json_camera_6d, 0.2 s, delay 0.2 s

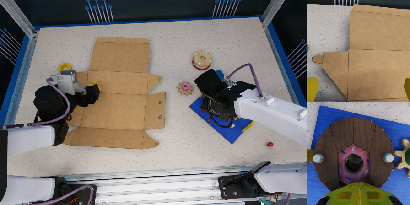R 232 17 708, 23 7 97, 84 49 -24, 0. L -269 -69 714, 19 -67 72, 98 6 -19, 93. Camera 696, -1 -42 -91
{"right": {"position": [0.232, 0.017, 0.708], "rotation": [0.494, -0.868, -0.055, 0.838, 0.492, -0.236], "gripper": 0.000}, "left": {"position": [-0.269, -0.069, 0.714], "rotation": [-0.085, -0.741, -0.666, 0.979, 0.062, -0.194], "gripper": 0.093}}

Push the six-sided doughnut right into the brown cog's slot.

{"right": {"position": [0.238, 0.013, 0.712], "rotation": [0.493, -0.869, -0.051, 0.837, 0.489, -0.247], "gripper": 0.000}, "left": {"position": [-0.269, -0.070, 0.714], "rotation": [-0.085, -0.741, -0.666, 0.979, 0.063, -0.195], "gripper": 0.093}}
